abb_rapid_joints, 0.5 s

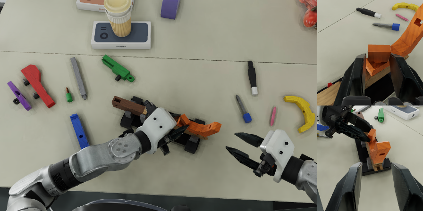R joints -49 -100 89 -11 75 -34 37, 245 -155 135, 44 83 -34, 89 -46 0, 31. L joints -29 34 -41 -28 -42 35 12, 294 -41 93, 63 -70 -34, -75 -67 -2, 26. Camera 62 -18 683, 41 6 -91, 14 -99 0
T_ROB_R: MoveAbsJ [-48.5,-100.4,89.0,-11.4,74.9,-34.1,36.6], vmax, fine, tool0;
T_ROB_R: g_MoveTo 31.3;
T_ROB_L: MoveAbsJ [-29.3,34.3,-41.0,-27.6,-42.2,34.9,11.8], vmax, fine, tool0;
T_ROB_L: g_MoveTo 25.6;

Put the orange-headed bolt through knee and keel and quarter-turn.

T_ROB_R: g_MoveTo 32.4;
T_ROB_L: MoveAbsJ [-34.5,39.7,-41.1,-18.3,-41.9,27.7,-8.5], vmax, fine, tool0;
T_ROB_L: g_MoveTo 13.0;
